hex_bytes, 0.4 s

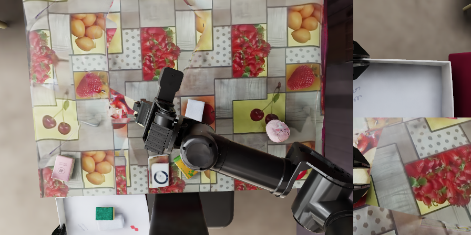R -69 813 -57, -21 96 18, 92 25 -30, 22. L -384 950 -497, -2 91 40, 100 0 4, 3. Camera 875, 1 99 -11, 100 -1 0

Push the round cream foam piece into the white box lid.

88C83783D7BD83E825CEA800800800800800800FFF
